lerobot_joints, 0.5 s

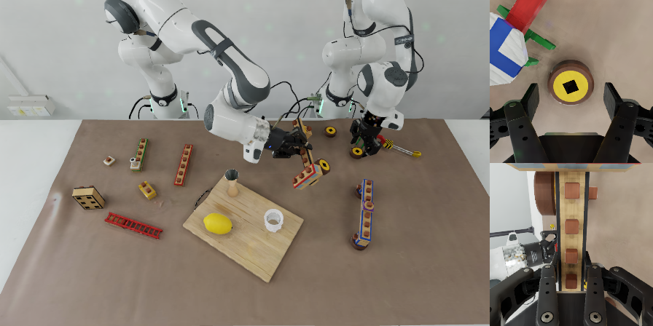R joints 4 21 40 -111 71 146 -21, 465 157 178, -6 87 -50, 3 -50 -87, 32. L joints 7 -23 -12 -164 -7 142 -107, 348 407 35, 0 0 -100, 93 36 0, 70. Camera 1043 -50 897, -59 1 -81, 1 100 1
{"right_j1.pos": 4.5, "right_j2.pos": 21.3, "right_j3.pos": 40.3, "right_j4.pos": -110.6, "right_j5.pos": 71.5, "right_j6.pos": 146.1, "right_j7.pos": -21.3, "right_grip.pos": 37, "left_j1.pos": 7.0, "left_j2.pos": -22.5, "left_j3.pos": -12.5, "left_j4.pos": -163.8, "left_j5.pos": -7.2, "left_j6.pos": 142.3, "left_j7.pos": -106.9, "left_grip.pos": 79}

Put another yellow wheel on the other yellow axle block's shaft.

{"right_j1.pos": 4.5, "right_j2.pos": 21.3, "right_j3.pos": 40.3, "right_j4.pos": -110.6, "right_j5.pos": 71.5, "right_j6.pos": 146.1, "right_j7.pos": -21.3, "right_grip.pos": 0, "left_j1.pos": 7.2, "left_j2.pos": -20.4, "left_j3.pos": -12.8, "left_j4.pos": -164.5, "left_j5.pos": -7.1, "left_j6.pos": 145.3, "left_j7.pos": -107.1, "left_grip.pos": 80}
